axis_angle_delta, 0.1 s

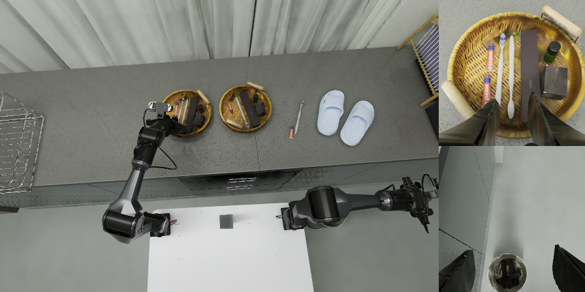R 22 -677 149, 7 -67 -74, -99 -10 1, 60. L 381 184 173, 66 -14 -74, -22 -98 -1, 21. Camera -43 -8 1017, 33 2 -94, -5 -100 -3

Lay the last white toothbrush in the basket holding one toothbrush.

right gripper: 6.0
left position: 0.5 -0.5 0.3; rotation: -0.60 -0.77 -0.21 1.6; gripper: 2.1
